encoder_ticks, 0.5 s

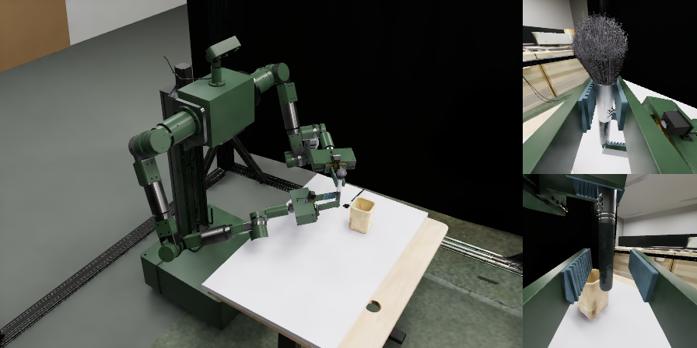R joints 119 -79 -119 -92 67 15 -40, 651 -48 180, 74 65 18, 66 -75 1, 43. L joints -115 -103 134 -114 -3 61 -8, 661 -38 255, 68 -71 -18, -72 -69 1, 19. Torso joints 543. Base. Head 0 49. Camera 1301 -1374 1285, -49 67 -56, 81 59 0
3404,1147,694,1007,2810,2220,1589,43,735,880,3576,755,2009,2738,1962,19,543,0,0,2048,2048,2602

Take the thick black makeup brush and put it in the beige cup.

3363,1193,694,953,2827,2211,1589,43,745,859,3521,737,2186,2837,1815,0,543,0,0,2048,2048,2600
